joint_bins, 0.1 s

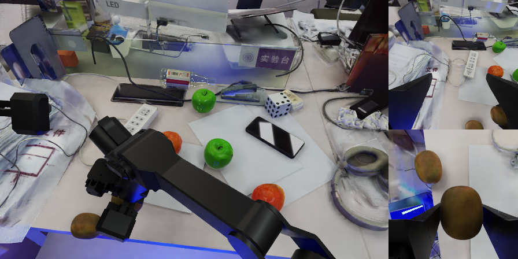R joints 54 132 119 -57 -9 -26, 293 135 78, 8 37 -93, 99 -15 2, 50. L joints -1 71 77 -45 0 -1, 358 302 289, 78 -1 -63, -1 -100 1, 86. Camera 67 -37 600, 65 6 -75, 10 -100 0

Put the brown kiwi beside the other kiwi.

129 131 133 126 127 127 25 128 128 128 128 128 128 255
